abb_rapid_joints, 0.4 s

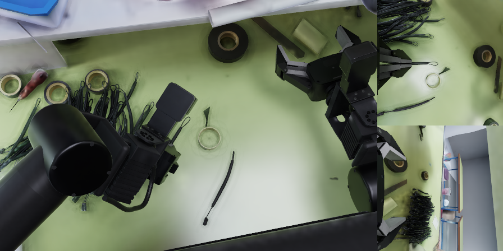R joints 20 -9 1 -106 -8 10 5, 460 -227 135, 95 15 -28, 15 -99 -2, 107. L joints -22 32 -53 -111 75 73 43, 313 50 63, 24 -24 -94, -69 -72 1, 3. Camera 158 34 905, 22 -4 -97, -17 -98 0
T_ROB_R: MoveAbsJ [19.7,-9.0,1.5,-105.7,-8.2,10.3,5.5], vmax, fine, tool0;
T_ROB_R: g_MoveTo 106.6;
T_ROB_L: MoveAbsJ [-22.2,31.9,-52.5,-111.0,75.2,73.2,42.6], vmax, fine, tool0;
T_ROB_L: g_MoveTo 3.3;

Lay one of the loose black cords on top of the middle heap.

T_ROB_L: MoveAbsJ [-22.4,32.1,-52.5,-111.0,75.3,73.2,42.9], vmax, fine, tool0;
T_ROB_L: g_MoveTo 0.0;
